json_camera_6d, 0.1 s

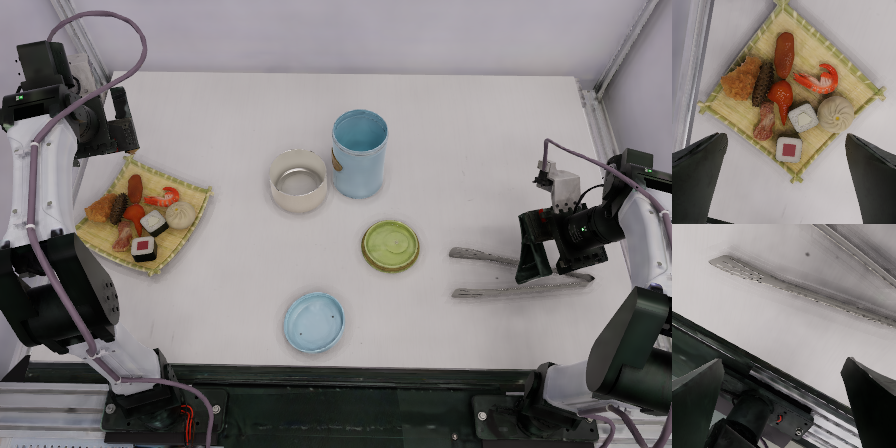R 340 75 896, -39 29 87, 89 -14 44, 87. L -395 -129 912, -16 -10 98, 96 -23 14, 87. Camera 945, 0 -50 -87
{"right": {"position": [0.340, 0.075, 0.896], "rotation": [-0.250, -0.946, 0.206, 0.885, -0.137, 0.445], "gripper": 0.087}, "left": {"position": [-0.395, -0.129, 0.912], "rotation": [-0.216, -0.966, -0.138, 0.962, -0.235, 0.137], "gripper": 0.087}}

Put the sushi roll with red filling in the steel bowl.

{"right": {"position": [0.340, 0.075, 0.896], "rotation": [-0.250, -0.946, 0.206, 0.885, -0.137, 0.445], "gripper": 0.087}, "left": {"position": [-0.393, -0.121, 0.915], "rotation": [-0.213, -0.969, -0.128, 0.965, -0.229, 0.128], "gripper": 0.081}}
